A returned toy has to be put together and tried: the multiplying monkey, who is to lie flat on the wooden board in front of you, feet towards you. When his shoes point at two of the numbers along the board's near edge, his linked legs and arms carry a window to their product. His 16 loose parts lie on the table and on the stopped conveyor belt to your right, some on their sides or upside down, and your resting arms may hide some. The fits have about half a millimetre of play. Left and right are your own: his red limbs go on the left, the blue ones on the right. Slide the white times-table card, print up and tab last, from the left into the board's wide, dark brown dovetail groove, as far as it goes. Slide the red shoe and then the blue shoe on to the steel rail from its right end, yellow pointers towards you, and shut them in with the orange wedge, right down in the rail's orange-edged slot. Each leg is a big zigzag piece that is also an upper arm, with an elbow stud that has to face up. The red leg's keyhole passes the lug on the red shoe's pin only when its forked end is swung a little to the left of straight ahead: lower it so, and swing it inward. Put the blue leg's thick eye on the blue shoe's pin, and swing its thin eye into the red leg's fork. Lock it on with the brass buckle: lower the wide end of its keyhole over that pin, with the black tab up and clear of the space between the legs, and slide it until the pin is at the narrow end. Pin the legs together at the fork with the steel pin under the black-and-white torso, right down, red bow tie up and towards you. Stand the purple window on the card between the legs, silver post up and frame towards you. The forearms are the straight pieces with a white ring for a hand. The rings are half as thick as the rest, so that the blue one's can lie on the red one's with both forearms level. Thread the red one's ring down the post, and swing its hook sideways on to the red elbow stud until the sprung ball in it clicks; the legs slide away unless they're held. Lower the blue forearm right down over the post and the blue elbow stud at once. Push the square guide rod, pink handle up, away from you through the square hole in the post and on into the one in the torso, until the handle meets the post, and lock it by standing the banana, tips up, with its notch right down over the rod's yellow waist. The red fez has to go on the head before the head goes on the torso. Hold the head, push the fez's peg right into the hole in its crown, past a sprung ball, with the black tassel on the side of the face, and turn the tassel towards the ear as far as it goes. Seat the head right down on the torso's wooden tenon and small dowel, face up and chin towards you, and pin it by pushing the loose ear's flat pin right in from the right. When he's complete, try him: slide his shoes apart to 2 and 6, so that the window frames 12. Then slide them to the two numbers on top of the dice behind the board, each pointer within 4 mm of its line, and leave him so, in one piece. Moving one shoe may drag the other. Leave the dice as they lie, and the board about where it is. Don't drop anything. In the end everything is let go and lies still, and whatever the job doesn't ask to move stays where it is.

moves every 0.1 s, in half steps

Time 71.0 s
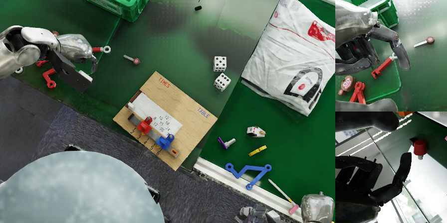C574 R612791247554584494510501599030e584709179 L437749347502595469421482442039e363705311

R530518483500508500500
R528516484500508500500
R522514490
R517510494501504502500
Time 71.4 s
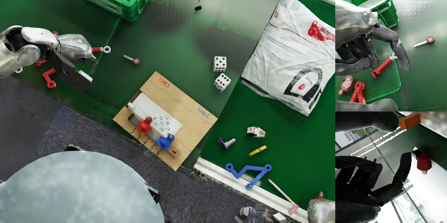C574 R618794244553584491515501599030e583711181 L437749347502595469421482442039e363705311

R513508496
R511506495502502499500
R511506495500502500500
R511506495500504500500
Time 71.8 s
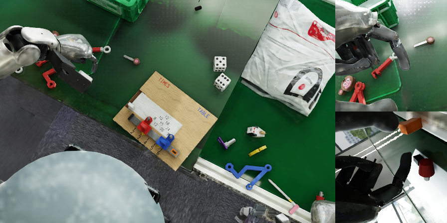C574 R620795243553585490517501599030e583712182 L437749347502595469421482442039e363705311

R510504497
R510504497
R505504497
hold
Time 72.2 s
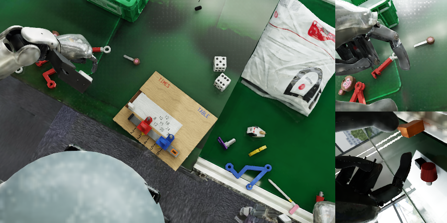C574 R622796242553584490518501598030e582712183 L437749347502595469421482442039e363705311

hold
hold
hold
R504510498504502500492
R507520497508502498492
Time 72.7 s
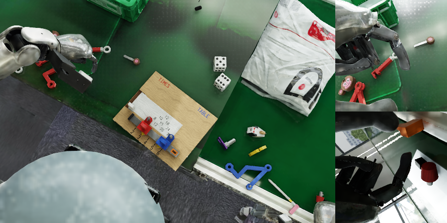C574 R623797242553584492519498598029e582713183 L437749347502595469421482442039e363705311

R505524496506500499500
R500518496
R501512497502500499500
R503510501
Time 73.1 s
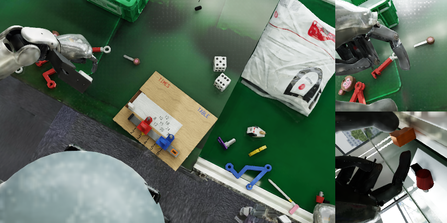C574 R624800241553584494519495598028e579716186 L437749347502595469421482442039e363705311

R503512501
R503510501
R503510501
R501508502502500499490
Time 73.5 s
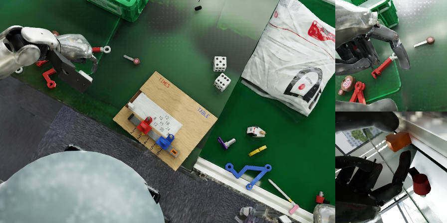C574 R624802241553584494519495598024e578718188 L437749347502595469421482442039e363705311

R499506503502500499490
R498502501500500500483
R500500500500500500486
R500500500500500500494
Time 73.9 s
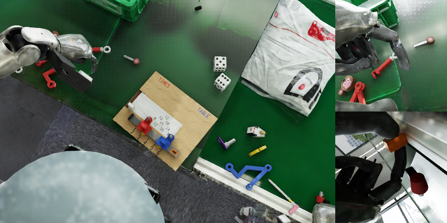C574 R624803242553584495519494598011e577719189 L437749347502595469421482442039e363705311

R502500499500500500494
R502500499500500500494
hold
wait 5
R498476501
